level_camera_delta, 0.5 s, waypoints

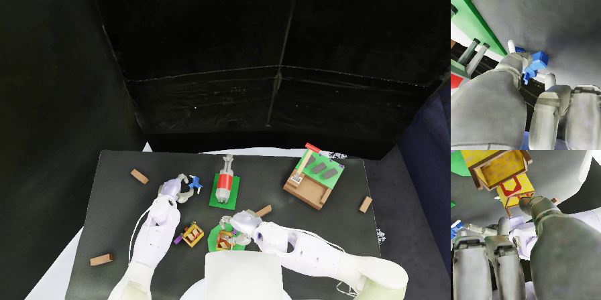R 12 1155 282, -50 86 -10, 28 5 -96, 27, tips -40 -85 194, -37 -117 193, -18 -81 94, 4 -77 91, 19 -89 78. L -146 1259 502, 48 82 31, -53 -1 85, 32, tips -44 81 195, -41 121 194, -19 77 97, 5 76 97, 19 85 80. Camera 1285, 1 88 48, 100 -1 0

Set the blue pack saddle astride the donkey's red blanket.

R500500500500500500502t500500500i500500500 L508513506500500500503t500500500i500500500
